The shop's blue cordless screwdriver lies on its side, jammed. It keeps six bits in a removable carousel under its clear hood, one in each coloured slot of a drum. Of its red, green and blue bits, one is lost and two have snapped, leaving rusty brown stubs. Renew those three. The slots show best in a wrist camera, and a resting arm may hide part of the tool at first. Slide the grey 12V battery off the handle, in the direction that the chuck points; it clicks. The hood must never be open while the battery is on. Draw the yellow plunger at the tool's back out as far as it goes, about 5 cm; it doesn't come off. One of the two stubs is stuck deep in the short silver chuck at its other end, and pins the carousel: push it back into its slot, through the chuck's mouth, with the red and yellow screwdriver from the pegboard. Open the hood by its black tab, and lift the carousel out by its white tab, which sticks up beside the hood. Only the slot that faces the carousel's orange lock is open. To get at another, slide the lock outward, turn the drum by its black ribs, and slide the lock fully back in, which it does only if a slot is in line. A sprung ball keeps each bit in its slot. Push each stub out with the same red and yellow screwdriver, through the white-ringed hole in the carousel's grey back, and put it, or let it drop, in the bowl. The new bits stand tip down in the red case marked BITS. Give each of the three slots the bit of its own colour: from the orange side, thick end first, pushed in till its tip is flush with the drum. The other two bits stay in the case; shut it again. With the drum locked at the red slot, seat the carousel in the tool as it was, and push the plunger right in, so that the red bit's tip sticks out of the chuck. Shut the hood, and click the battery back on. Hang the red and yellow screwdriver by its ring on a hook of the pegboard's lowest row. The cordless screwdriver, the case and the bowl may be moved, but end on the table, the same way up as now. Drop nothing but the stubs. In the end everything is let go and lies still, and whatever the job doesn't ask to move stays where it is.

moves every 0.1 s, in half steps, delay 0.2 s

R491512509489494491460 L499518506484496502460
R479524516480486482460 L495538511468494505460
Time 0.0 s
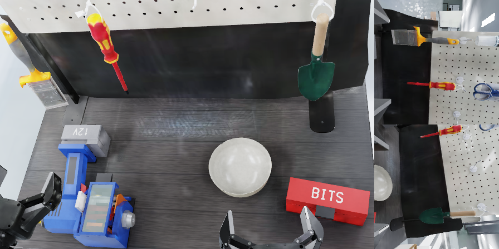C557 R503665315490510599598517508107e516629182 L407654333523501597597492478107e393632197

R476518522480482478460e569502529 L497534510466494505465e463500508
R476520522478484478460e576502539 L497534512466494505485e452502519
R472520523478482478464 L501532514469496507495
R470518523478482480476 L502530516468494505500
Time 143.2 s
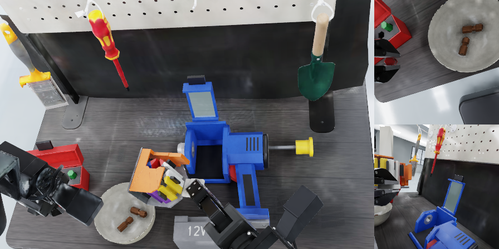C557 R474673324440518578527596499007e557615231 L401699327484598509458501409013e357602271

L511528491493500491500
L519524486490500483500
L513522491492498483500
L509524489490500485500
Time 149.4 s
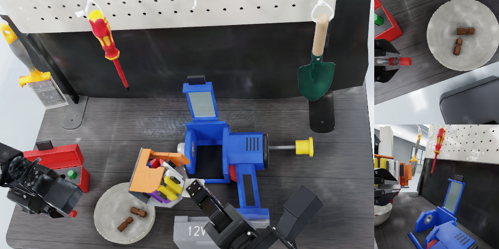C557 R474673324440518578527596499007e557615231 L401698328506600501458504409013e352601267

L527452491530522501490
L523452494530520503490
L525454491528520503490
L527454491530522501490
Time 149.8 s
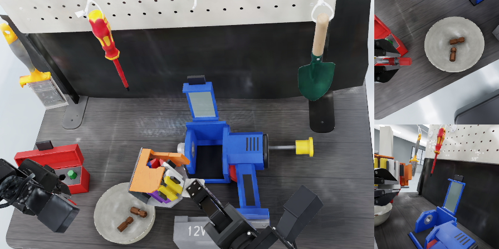C557 R474673324440518578527596499007e557615231 L405687329505597525445523420013e345597263

L523454494530522503490
L523456492528520503490
L527456493530520503490
L527458493530522503490
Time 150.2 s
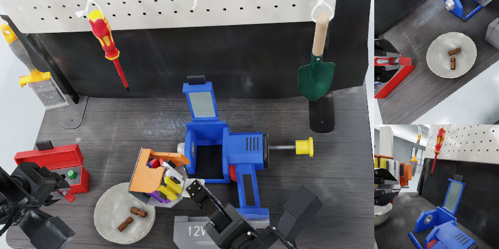C557 R474673324440518578527596499007e557615231 L410676329509589546433539437013e341595259

L529462491528522501490
L528466495530520503490
L530470495530520503490
L533474493528520503490
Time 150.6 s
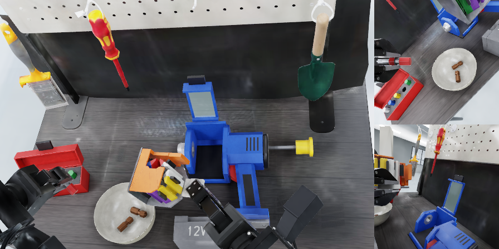C557 R474673324440518578527596499007e557615231 L416666330515575564424550459013e339594257

L534474495528520503490
L538478494528520503490e503518486
L538480494530520503490e505520487
L538484496528520501490
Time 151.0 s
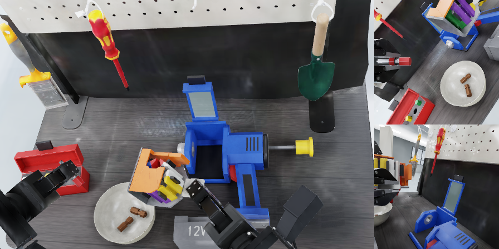C557 R474673324440518578527596499007e557615231 L423659330524559577418555484013e339595256

L538486498528520503490
L538486498530520503490
L540488498530520503490
L540490498528520503490
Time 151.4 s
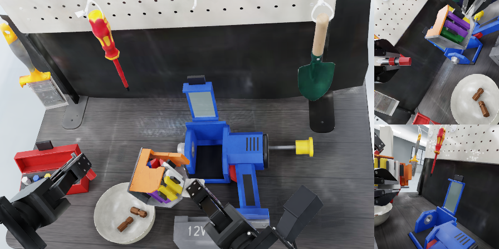C557 R474673324440518578527596499007e557615231 L431654330535540584417554509013e341599255

L542490498528520503490
L542492500530520503490
L542492500530520503490
L540492500531520505490
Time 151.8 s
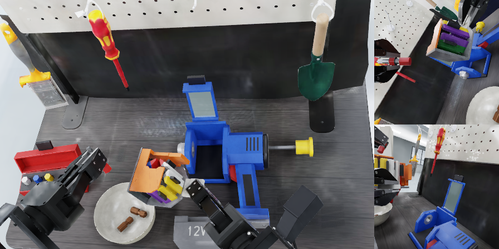C557 R474673324440518578527596499007e557615231 L439651331548521585419548534013e345603256

L542490500531520505490
L542490500530520503490e526526501
L542488500530520503490e528526501
L536494502528518503490
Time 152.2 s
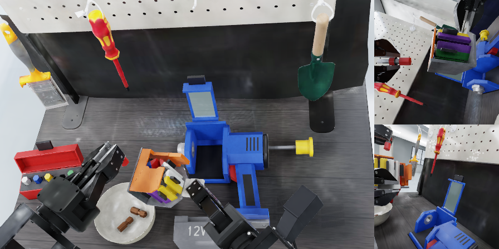C557 R474673324440518578527596499007e557615231 L448647331560503580425535556013e350607258

L532498503524516502490
L526502501518512502490
L518510500510506501490
L510514499
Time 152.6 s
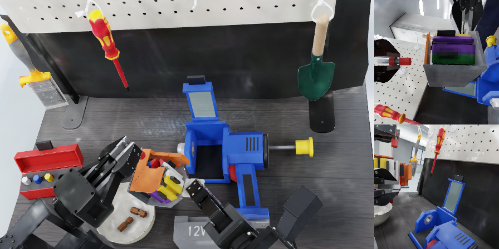C557 R474673324440518578527596499007e557615231 L455646331569490572431522569013e355611259

L508516495
L508516495
L510516497
L510514497
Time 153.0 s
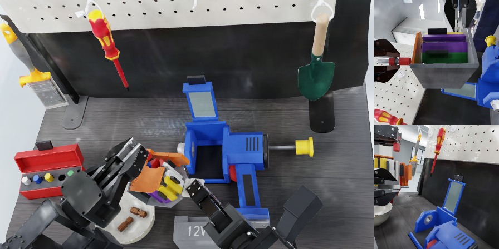C557 R474673324440518578527596499007e557615231 L456649332569489571431521570013e358613260

L506508495
L504504496
L504502498
L504502498
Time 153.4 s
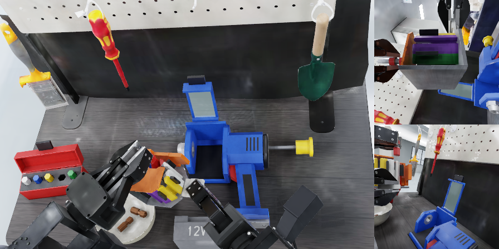C557 R474673324440518578527596499007e557615231 L457651332569489571431521570013e360614260

L502500496
L502500496
L502500496
hold
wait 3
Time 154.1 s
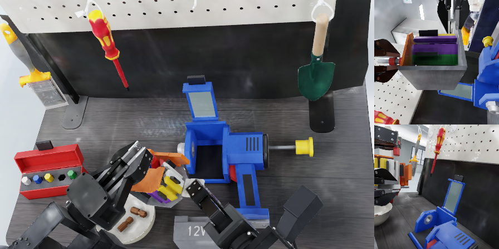C557 R474673324440518578527596499007e557615231 L457651331569489571432521570013e360615259

hold
L500508500502500498490
L498516500502498496490
L500518500
L502514500
L502512502
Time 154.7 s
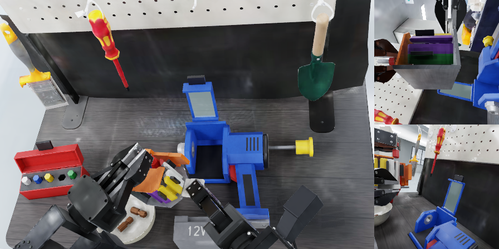C557 R474673324440518578527596499007e557615231 L457653331569487571432522570013e362616259

L504512502
L504512502
L504512502
L502512502
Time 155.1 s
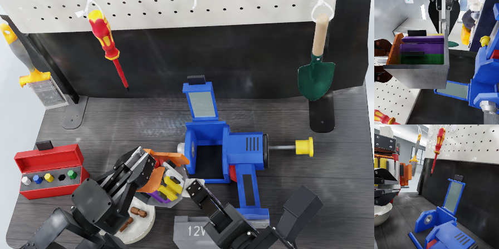C557 R474673324440518578527596499007e557615231 L457655331569487571432522570013e364618258

L502508502
hold
hold
hold
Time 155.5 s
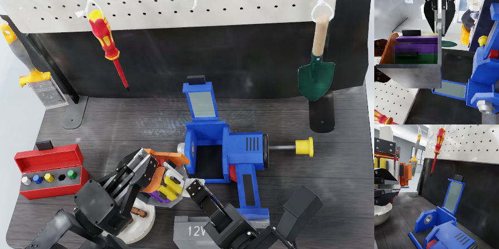C557 R474673324440518578527596499007e557615231 L457656331569487571432522570013e365619258

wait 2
L500500500500500500514
L500500500500500500510
L500500500500500500507
hold
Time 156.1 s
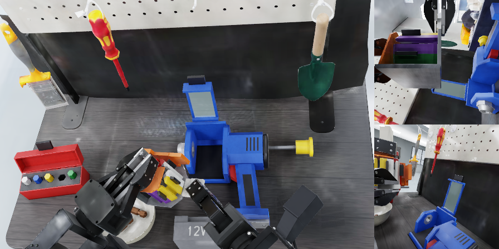C557 R474673324440518578527596499007e557615231 L457656331569487572431522569021e365619258

hold
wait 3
L496486500486492497500
L492472503471484495500
L494464503469484491500
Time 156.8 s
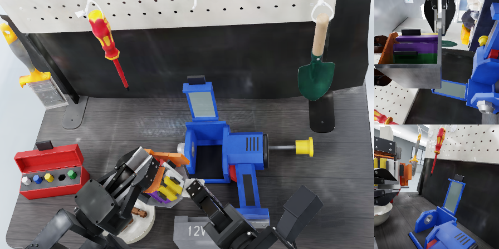C557 R474673324440518578527596499007e557615231 L457656332566491574429525566022e363617258

L496468502469486491500
L498480502469484493500
L500486502471484493500
L502492502469484491500
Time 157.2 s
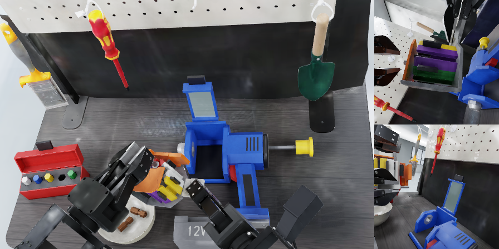C557 R474673324440518578527596499007e557615231 L455651332556507583424544548022e357613259

L500494504469484493500
L502492504471484493500
L502492504469484493500
L504492502469484491500
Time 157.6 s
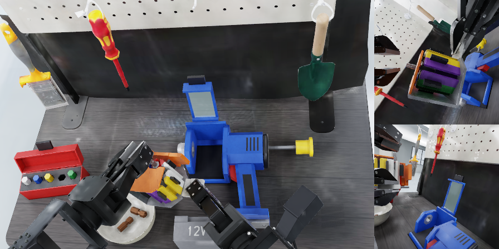C557 R474673324440518578527596499007e557615231 L455652333546524586422557526022e356612259

L504488504471484491500e508506501
L504492502469484493500
L504494502469484491500
L506492501471484491500
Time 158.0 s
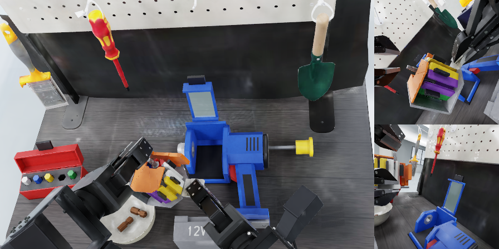C557 R474673324440518578527596499007e557615231 L455651333536543583423564500022e358612261

L504490504471484493500
L505490506469484491500
L503490508471482491500
L505490506471482493500
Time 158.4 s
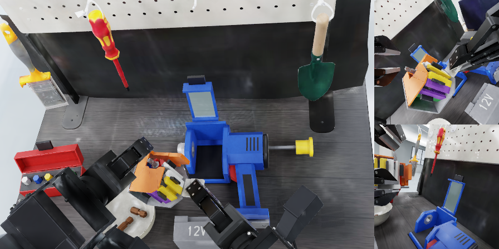C557 R474673324440518578527596499007e557615231 L456652333529561574428565475022e361613263

L506494503469484493500
L505492508471484491500
L501494508471482491500
L501496506469482493500
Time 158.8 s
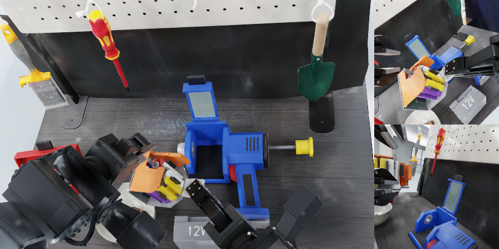C557 R474673324440518578527596499007e557615231 L456652333524575561436560452022e366613266

L503496506469482493500
L503496508471482493500e533508509
L505496508471482493500e535508509
L504500504469482491500
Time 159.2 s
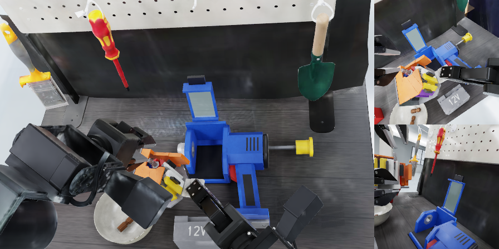C557 R474673324440518578527596499007e557615231 L457652333521587545447549431022e372614269

L503500506469482491500
L501498508469482493500
L503496506469482493500
L503496506469482493500
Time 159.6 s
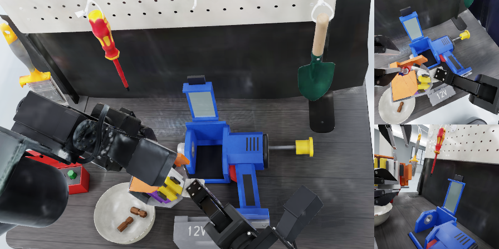C557 R474673324440518578527596499007e557615231 L457653333522594525460532415022e378615271

L503498506469482493500
L503502508473484493500e517480524
L505506506477486494500e511476525
L501506508482490498500
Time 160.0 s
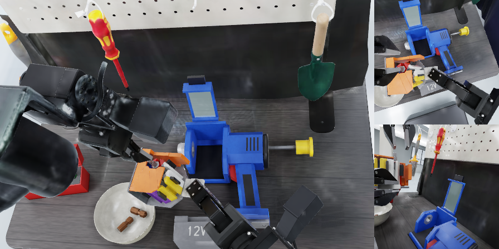C557 R474673324440518578527596499007e557615231 L458654333526596506472513405022e384613274

L502504504490496499500
hold
hold
hold
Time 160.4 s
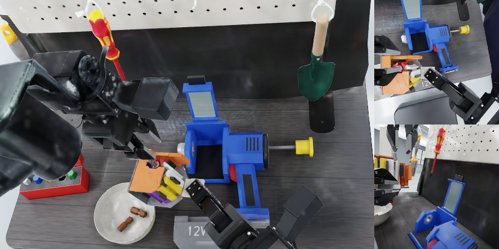C557 R474673324440518578527596499007e557615231 L458655334527596499477505403022e385611277

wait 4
L500502498
L502512498
L506522499e495492507
L508528497e495492507
L500526502
L502528500
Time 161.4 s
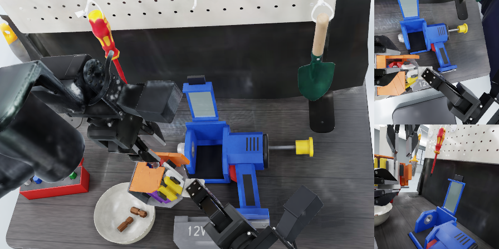C557 R474673324440518578527596499007e557615231 L460657334527596499476506403022e386610277

L506528495
L503520494
L502510496
L500488498
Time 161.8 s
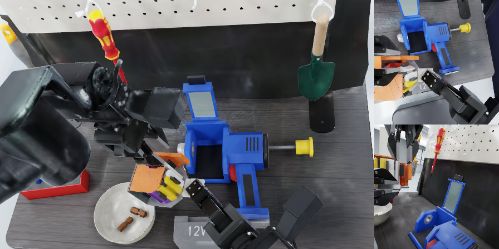C557 R474673324440518578527596499007e557615231 L460662334527596499477506403022e386610277

L500470500
L519472504e506478520
L537484504e522478522
L546492499
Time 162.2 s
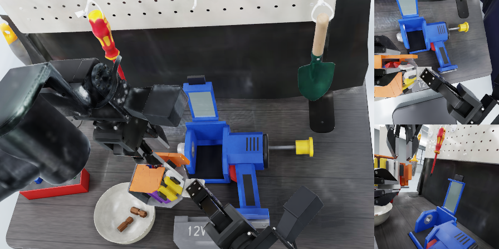C557 R474673324440518578527596499007e557615231 L462658334527596498477505403022e388609279

L546494499
L530514501
L514530503
L506540497
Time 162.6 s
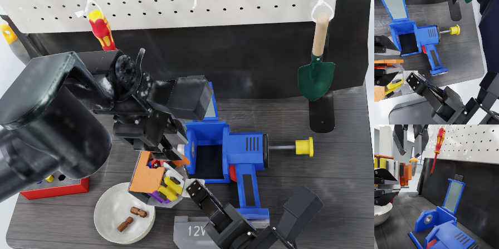C557 R474673324440518578527596499007e557615231 L471657334527596499477506403022e393607281

L510540495e506502499
L509524505e507492507
L504506520
L505498526
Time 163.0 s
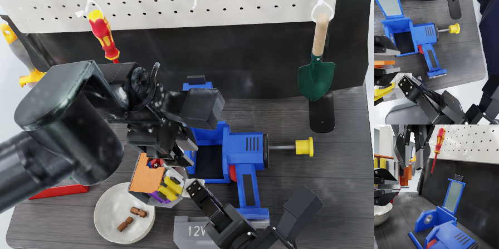C557 R474673324440518578527596499007e557615231 L472664334527596498477505403022e396607281

L505498526
L504498518
L501498508
L494484503
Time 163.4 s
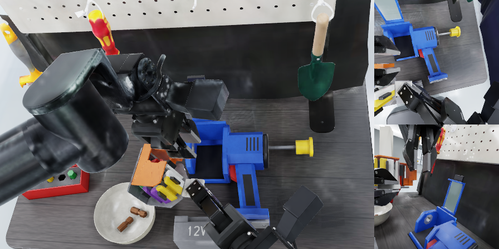C557 R474673324440518578527596499007e557615231 L473664338527596498476505403022e398605283

L490470501
L488462503
L486464503e477478514
L490478503e483482512
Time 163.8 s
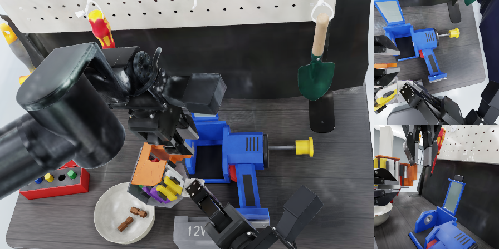C557 R474673324440518578527596499007e557615231 L472659338527596498476505403022e397604284

L494492505
hold
hold
hold
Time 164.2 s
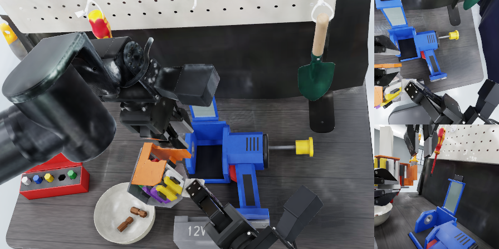C557 R474673324440518578527596499007e557615231 L471656338527596499477505403022e394602285

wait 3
L491502471
L484504443
L489508453
L489508453
L484504439
